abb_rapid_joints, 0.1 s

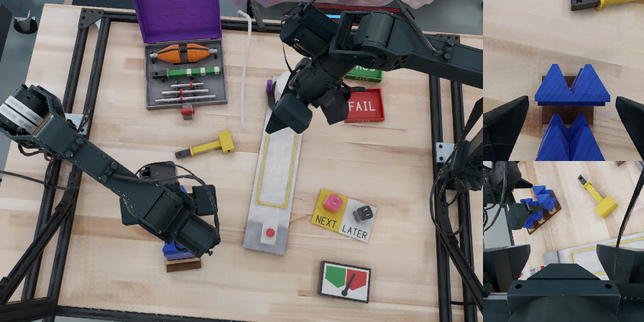R joints -15 103 100 -59 -29 -163, 31 -19 241, -36 53 -76, 79 -25 -55, 79. L joints -30 107 80 -73 -11 -132, -123 179 87, 25 5 -97, 20 -98 0, 79. Camera -258 27 964, 26 2 -97, 8 -100 0
T_ROB_R: MoveAbsJ [-15.2,102.8,100.3,-58.8,-29.1,-162.7], vmax, fine, tool0;
T_ROB_R: g_MoveTo 78.7;
T_ROB_L: MoveAbsJ [-29.6,107.3,80.5,-73.4,-11.1,-132.4], vmax, fine, tool0;
T_ROB_L: g_MoveTo 79.3;

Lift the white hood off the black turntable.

T_ROB_R: g_MoveTo 79.7;
T_ROB_L: MoveAbsJ [-29.5,105.6,86.4,-80.7,-11.0,-132.3], vmax, fine, tool0;
T_ROB_L: g_MoveTo 79.8;
